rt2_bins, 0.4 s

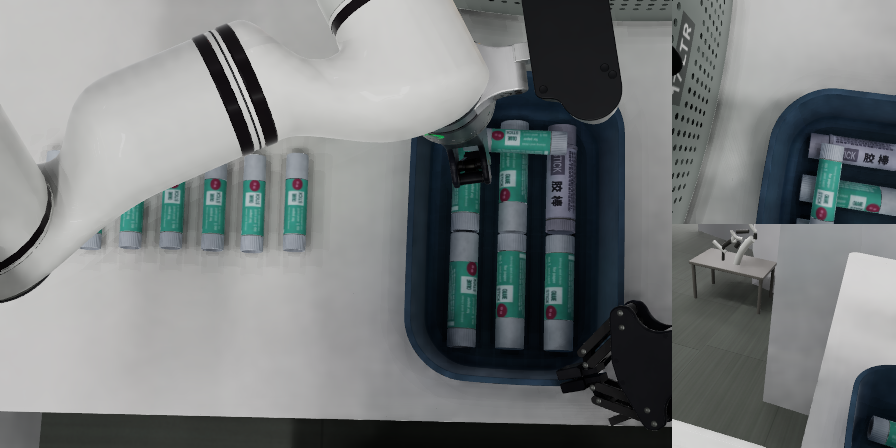R 175 -82 64, -15 81 -57, 95 28 14, 3. L 354 -9 88, 9 -12 -99, -99 -11 -8, 29. Camera 140 -2 903, 18 12 -98, 2 -99 -12

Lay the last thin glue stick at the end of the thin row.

0 128 128 128 128 128 128 255 131 118 123 129 126 101 140
